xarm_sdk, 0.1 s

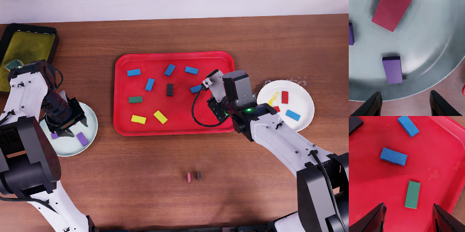R 402 -119 94, 61 17 -77, 53 -82 23, 41. L 324 304 61, -19 -22 -96, 53 -84 9, 45. Camera 27 28 902, 36 -1 -93, -4 -100 0
right.set_servo_cartesian([401.7, -119.0, 93.7, 163.3, -36.0, 43.0])
right.set_gripper_position(363)
left.set_servo_cartesian([324.4, 304.2, 61.1, 174.6, 15.8, 30.8])
left.set_gripper_position(401)

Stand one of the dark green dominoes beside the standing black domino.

right.set_servo_cartesian([414.6, -126.2, 69.6, 171.8, -43.1, 33.6])
right.set_gripper_position(359)
left.set_servo_cartesian([329.4, 316.0, 45.9, 177.6, 18.2, 33.3])
left.set_gripper_position(409)
